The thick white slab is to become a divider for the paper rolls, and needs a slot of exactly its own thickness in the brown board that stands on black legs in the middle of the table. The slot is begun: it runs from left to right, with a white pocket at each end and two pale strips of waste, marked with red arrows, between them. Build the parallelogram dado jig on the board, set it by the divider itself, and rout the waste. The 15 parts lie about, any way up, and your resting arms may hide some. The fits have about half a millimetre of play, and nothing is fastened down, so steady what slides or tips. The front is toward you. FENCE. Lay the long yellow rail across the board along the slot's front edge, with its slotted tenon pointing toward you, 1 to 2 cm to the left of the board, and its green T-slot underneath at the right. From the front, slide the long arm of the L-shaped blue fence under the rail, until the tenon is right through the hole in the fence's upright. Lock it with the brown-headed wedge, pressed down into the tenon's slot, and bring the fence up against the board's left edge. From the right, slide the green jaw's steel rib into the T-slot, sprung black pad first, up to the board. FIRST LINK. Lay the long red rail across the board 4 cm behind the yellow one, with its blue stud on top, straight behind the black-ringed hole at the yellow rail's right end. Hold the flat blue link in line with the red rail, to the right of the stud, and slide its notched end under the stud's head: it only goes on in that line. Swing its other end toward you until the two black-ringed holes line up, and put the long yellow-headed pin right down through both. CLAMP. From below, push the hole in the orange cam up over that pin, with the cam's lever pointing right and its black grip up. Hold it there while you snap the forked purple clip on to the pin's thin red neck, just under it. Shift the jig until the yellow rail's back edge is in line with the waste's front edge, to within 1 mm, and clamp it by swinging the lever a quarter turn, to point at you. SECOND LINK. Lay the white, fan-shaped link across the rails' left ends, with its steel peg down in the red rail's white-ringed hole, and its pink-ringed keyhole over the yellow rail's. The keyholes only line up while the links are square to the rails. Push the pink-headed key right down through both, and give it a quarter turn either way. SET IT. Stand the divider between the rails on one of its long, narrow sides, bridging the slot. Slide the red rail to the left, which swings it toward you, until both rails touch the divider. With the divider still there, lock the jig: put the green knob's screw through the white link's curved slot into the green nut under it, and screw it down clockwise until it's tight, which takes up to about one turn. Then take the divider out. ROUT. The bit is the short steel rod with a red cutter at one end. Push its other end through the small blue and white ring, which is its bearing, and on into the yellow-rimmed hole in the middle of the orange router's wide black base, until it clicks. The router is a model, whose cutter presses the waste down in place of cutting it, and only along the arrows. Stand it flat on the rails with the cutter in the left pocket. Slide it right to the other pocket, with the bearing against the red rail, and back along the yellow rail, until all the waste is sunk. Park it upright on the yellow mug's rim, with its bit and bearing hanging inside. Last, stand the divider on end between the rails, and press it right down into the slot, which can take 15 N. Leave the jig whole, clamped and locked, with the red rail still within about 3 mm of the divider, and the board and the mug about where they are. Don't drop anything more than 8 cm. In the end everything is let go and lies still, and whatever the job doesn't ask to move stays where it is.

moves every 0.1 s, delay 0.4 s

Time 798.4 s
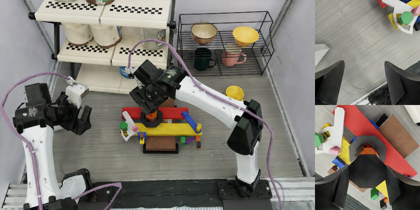C558 R490692365466585539572497569058 L432685347537574556585499447070

R500503500
R500503500
R500505500
R500506500
R501508499499500498490
R500507499
R500506500
R500507500
R500508500
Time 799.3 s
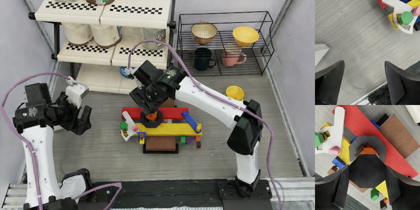C558 R490693365466586539572497569058 L432685347537574556585499447070

R499508500
R499507500
R499507501
R499506500
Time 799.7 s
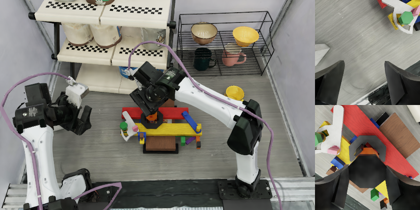C558 R490694365467586538572497569058 L432685347537574556585499447070

R500506499
R500505499
R500505499
R500506499
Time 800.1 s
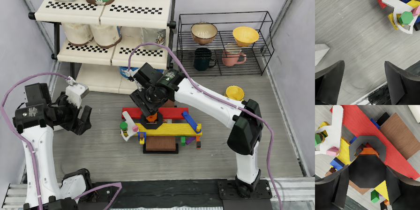C558 R490696365467586539572497569058 L432685347537574556585499447070

R500505499
R500505499
R500505499
R500505499
R500505499
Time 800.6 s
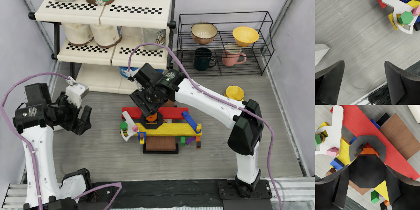C558 R490696365466586539572497569058 L432685347537574556585499447070

R500505499
R500505499
R500505499
R500504500499500499527
R500503500500500500527
R499503500500500500526
hold
R501496500
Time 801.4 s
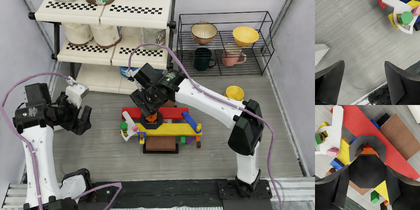C558 R490696365466586539572497569058 L432685347537574556585499447070

R502495500
R503496499
R503496499
R503496499
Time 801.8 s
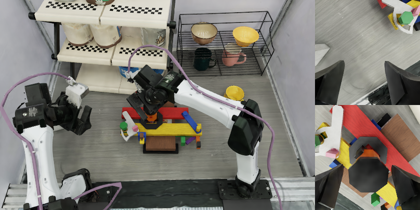C558 R489698365466585539572497570084 L432685347537574556585499447070

R503496499
R502496499
R501496500
R500495501
R499495501
R499496501
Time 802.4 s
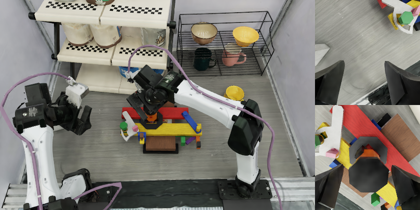C558 R489698365466586539572497570084 L432685347537574556585499447070

R500498501
hold
hold
hold
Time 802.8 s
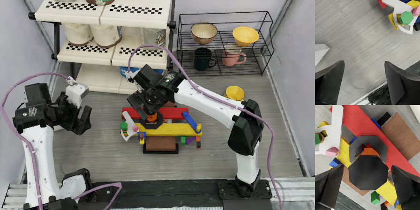C558 R489697365466586539572497570084 L432685347537574556585499447070

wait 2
R509464493505498507500
R519429486510497514500
R525434484513488519500
R529456485514479520500
R524503491510471516500
R513535503508468512500
R502549509508464514500
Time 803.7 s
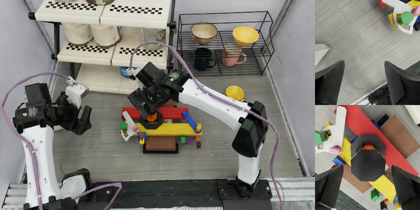C558 R491688363460581542571499570084 L432685347537574556585499447070

R497546508510462519500
R495532508514461525500
R494520509518460530500
R487513507519463530500
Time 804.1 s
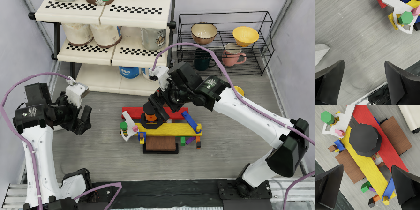C558 R503685359440571537556503583084 L432685347537574556585499447070

R482512505518466528500
R472511501514474520500
R467512498509482514500
R475506496506489509500
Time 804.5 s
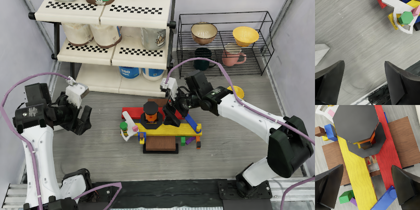C558 R507701362421558520529507595084 L432685347537574556585499447070

R484503494504493506500
R491503493502494504500
R496506493500496502500
R497508491499496502500
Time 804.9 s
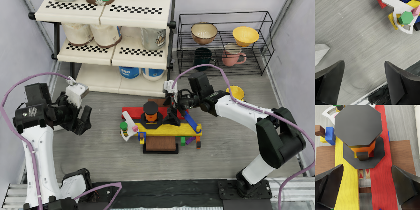C558 R502704365410542508509500600084 L432685347537574556585499447070

R497509491499496501500
R498508492498496501500
R498506494499497500500
R499504497
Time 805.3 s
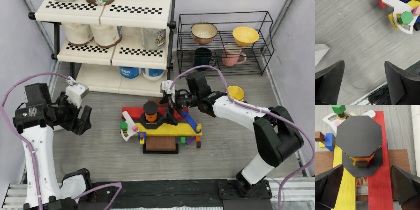C558 R499703365408539508507497600084 L432685347537574556585499447070

R500502498
hold
hold
hold
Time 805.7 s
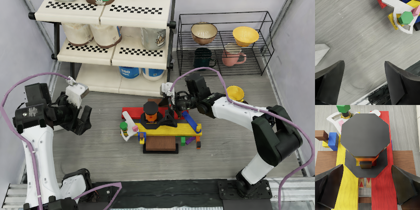C558 R498705363408538504504498600084 L432685347537574556585499447070

R494503500499501500482
R489505501499501500482
R488505501499501500487
R489505503
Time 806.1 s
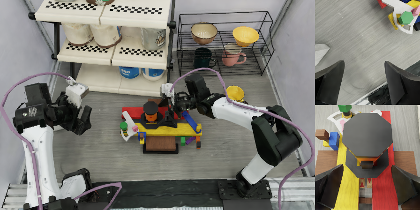C558 R498705363407538504503497600084 L432685347537574556585499447070

R490502506499503499500
R490501507500504499500
R492500508500504499500
R491497510501505500500
